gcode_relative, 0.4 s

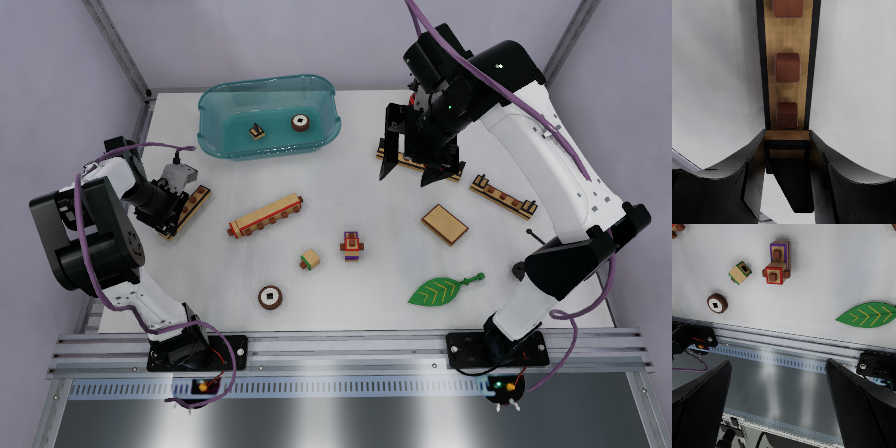R 240 -98 297, 22 29 -93, -1 -95 -30, 73. L 284 415 33, 21 -12 -97, -50 -87 0, 31. Camera -165 17 872, 48 0 -88, -1 -100 -1

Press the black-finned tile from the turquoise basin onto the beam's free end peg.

T1 G91 G1 X0.0 Y0.0 Z0.0 A0.0 B0.0 C0.0 S74.1
T2 G91 G1 X0.4 Y0.4 Z-11.1 A0.0 B0.0 C0.0 S17.5
